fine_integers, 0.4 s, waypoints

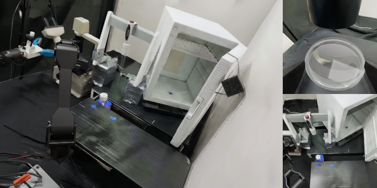R 466 419 45, 86 35 -38, 38 -92 1, 82. Camera -313 -328 616, 79 29 -54, 50 -82 28
46586,41909,4524,-24023,-4922,-16125,8177

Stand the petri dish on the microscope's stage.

46666,41880,4428,-24075,-4986,-16112,8600
